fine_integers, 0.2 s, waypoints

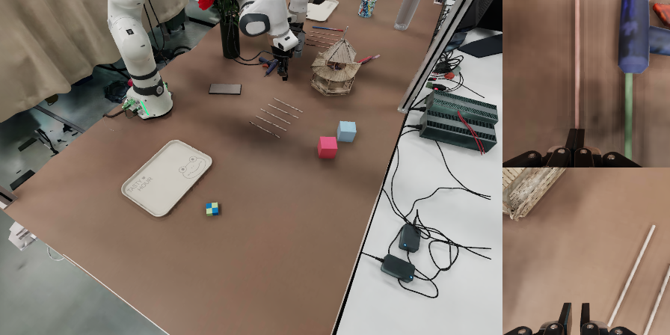R 465 -166 104, 17 12 -98, 29 -96 -7, 13. L 373 117 29, -1 -11 -99, -100 -3 1, 3. Camera 857 -1141 858, -30 50 -81, 87 49 -2
46545,-16575,10449,-30010,-4325,-2846,1306,37336,11686,2868,21897,-21341,1034,323

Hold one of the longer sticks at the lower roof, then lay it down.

44578,-18241,9928,-31155,578,-2002,1351,37088,11543,1730,21846,-21476,1110,0
